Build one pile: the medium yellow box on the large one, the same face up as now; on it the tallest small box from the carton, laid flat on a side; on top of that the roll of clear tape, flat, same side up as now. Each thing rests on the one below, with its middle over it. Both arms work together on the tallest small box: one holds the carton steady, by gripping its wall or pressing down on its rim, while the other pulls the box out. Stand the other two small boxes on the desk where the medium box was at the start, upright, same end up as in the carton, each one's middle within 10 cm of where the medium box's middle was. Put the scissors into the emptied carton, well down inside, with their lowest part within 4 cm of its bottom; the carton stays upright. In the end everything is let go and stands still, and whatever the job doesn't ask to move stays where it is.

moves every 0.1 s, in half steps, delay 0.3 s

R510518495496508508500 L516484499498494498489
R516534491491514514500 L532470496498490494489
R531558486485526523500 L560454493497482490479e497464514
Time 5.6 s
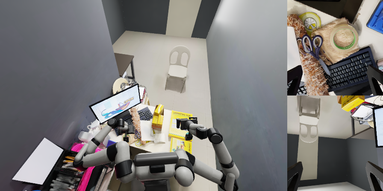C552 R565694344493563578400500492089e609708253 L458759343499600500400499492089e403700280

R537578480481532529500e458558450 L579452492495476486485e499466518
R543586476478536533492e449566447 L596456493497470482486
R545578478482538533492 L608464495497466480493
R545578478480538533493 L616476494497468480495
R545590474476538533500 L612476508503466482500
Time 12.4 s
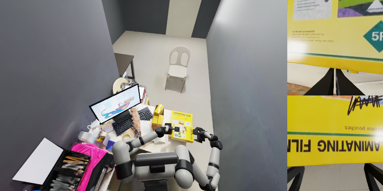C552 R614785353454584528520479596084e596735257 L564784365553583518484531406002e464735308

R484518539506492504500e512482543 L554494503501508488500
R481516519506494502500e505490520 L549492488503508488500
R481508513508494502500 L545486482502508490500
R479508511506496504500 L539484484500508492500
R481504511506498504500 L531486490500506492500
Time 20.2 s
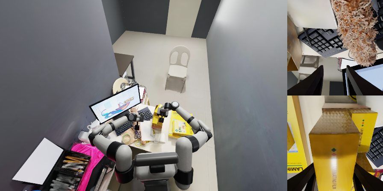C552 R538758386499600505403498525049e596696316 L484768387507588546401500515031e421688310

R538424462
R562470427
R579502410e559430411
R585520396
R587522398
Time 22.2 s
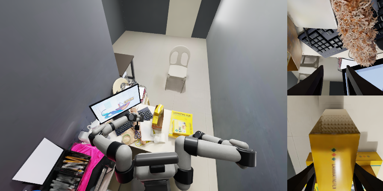C552 R585776324501600506403499526048e610655276 L484768387507588546401500515031e421688310

R496506498500500502516
R496500500500500502515
hold
hold
hold
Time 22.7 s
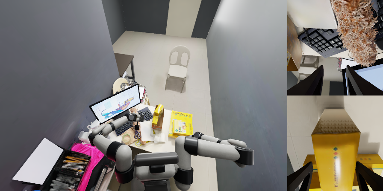C552 R585778324500600506403499526063e611658277 L484768387507588546401500515031e421688310

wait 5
R500476500
R498452502
R473446529
R449452556
R424472578
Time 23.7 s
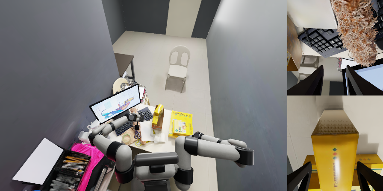C552 R584774324499600505404498527063e611659278 L484768387507588546401500515031e421688310

R412490582
R408500583500498502505
R414500586500500500505
R412498588502500500505
R409496590
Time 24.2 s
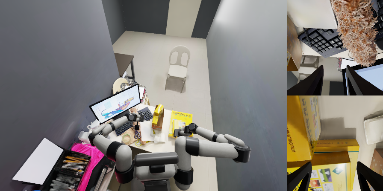C552 R568769341499600505403498526065e612666285 L484768387507588546401500515031e421688310

R411496590
R409496590
R408494587
R406492585500500502500
R412492582500500502506e429572567
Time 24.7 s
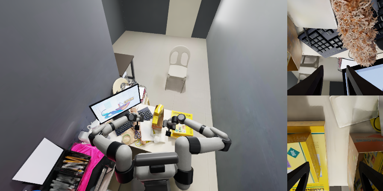C552 R547770364500600506404498527069e606687303 L484768387507588546401500515031e421688310

R416492576500498502506e423558562
R433496555
R454502536
R477498519
R498498508
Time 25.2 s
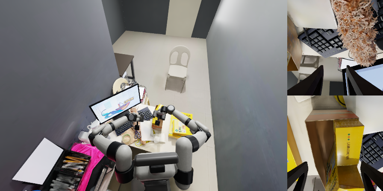C552 R527768385497600507404495528074e592701318 L484768387507588546401500515031e421688310

R504494504
R506496502
R508496502
R508496502
R504496502
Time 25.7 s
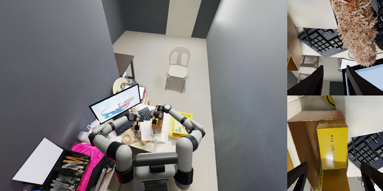C552 R523769386497600506404496527074e587703321 L484768387507588546401500515031e421688310

hold
hold
hold
R500520502
R498540504
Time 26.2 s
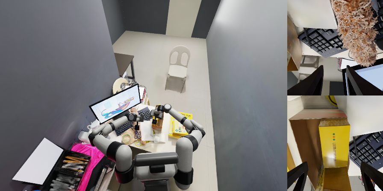C552 R524769386498600506404497527074e586704321 L484768387507588546401500515031e421688310

R492554502
R488562497
R488558495
R488550493
R488528493498498504460
R490512494498498504460
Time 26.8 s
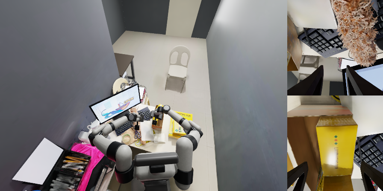C552 R525779389501600508404499527074e584707322 L484768387507588546401500515031e421688310

R492504496500498502460
R492506496500500502460
R494504498500500502460
R494504498500500502460
R496482502
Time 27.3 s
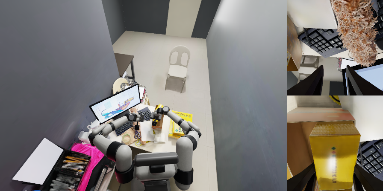C552 R525782388501600507403499526048e583709322 L484768387507588546401500515031e421688310

R500462506
R504448502
R504434504
R504430506
R506432506
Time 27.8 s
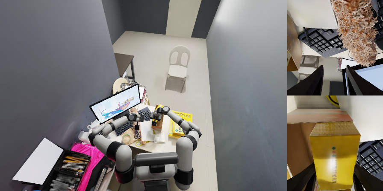C552 R524779388499600506403497526048e584707322 L484768387507588546401500515031e421688310

R508434504
R508432504e514448505
R508424504e514438505
R508410506
R517414487
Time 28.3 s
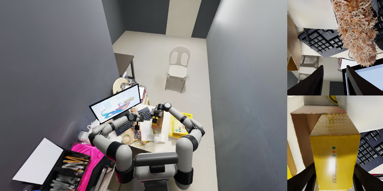C552 R524762388498600506403497525048e588698322 L484768387507588546401500515031e421688310

R529416471
R557458441e561430449
R574496416e574434428
R583520398
R581522398
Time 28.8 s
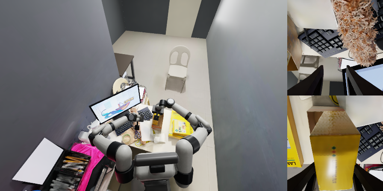C552 R530745380499600508403497524048e596684315 L484768387507588546401500515031e421688310

R579522398 L524508501
R581522400 L548518500
R581526402 L586530498
R579530402498502498490 L604540501
R573546406 L612546498
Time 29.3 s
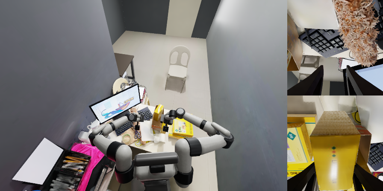C552 R548750354498600508403496524048e609669295 L490769387508588547401501516031e425692313

R569558409 L612542498
R552580426 L586530498
R539590448 L564524499e547542512
R518588467 L530514501e526526505
R511580479 L504510500
